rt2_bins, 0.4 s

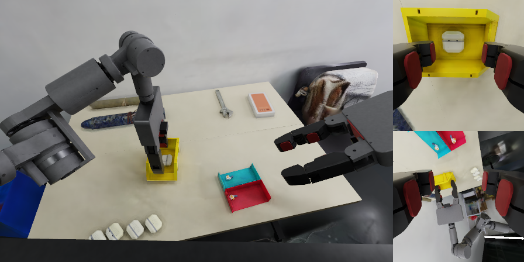R 438 -239 992, 1 79 -61, -97 16 20, 106. L 575 160 804, -1 1 -100, -100 5 1, 106. Base. Camera 138 0 1439, 67 2 -74, 2 -100 -1

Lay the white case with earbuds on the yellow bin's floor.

0 128 128 128 128 128 128 0 119 128 163 128 127 128 1 128 128 128
